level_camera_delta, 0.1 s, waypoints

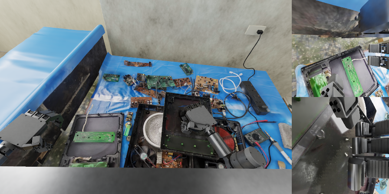R 191 658 357, -35 93 13, -15 8 -98, 0, tips -61 -84 119, -58 -90 114, -31 -92 93, -6 -90 64. L -412 564 240, 1 100 -5, -18 5 98, 77, tips -58 69 138, -74 156 130, -52 182 130, -11 105 32. Base. Camera 779, -1 78 62, 100 1 0

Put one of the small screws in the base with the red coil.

R491502512500500501500t500500500i500500500m500500500r500500500 L499500499500501500501t500500500i500500500m500500500r500500500 B500500500
